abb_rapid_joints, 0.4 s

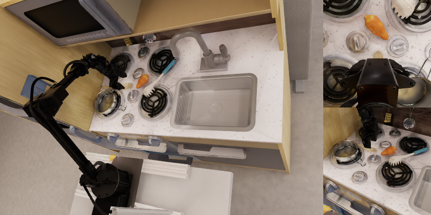R joints 17 31 1 -7 60 104, 363 86 105, -2 -14 -99, -99 -11 4, 47. Camera -8 -500 767, 32 48 -81, 17 -87 -46
MoveAbsJ [16.6,30.6,0.6,-7.5,60.3,103.8], vmax, fine, tool0;
g_MoveTo 47.2;

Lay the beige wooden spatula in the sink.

MoveAbsJ [16.4,32.1,0.8,-7.0,58.9,103.5], vmax, fine, tool0;
g_MoveTo 48.1;
